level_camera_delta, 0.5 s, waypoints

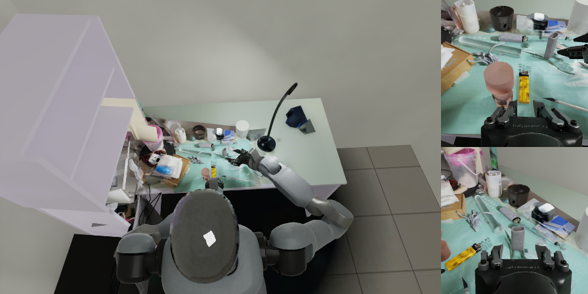R 28 1271 690, -61 58 55, 67 -1 74, 60. L -60 1302 561, -4 71 70, 100 -1 7, 29. Camera 1335, -2 86 50, 100 2 0

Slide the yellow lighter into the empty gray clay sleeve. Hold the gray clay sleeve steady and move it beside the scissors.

R482516516499496501486 L499514510500500500499
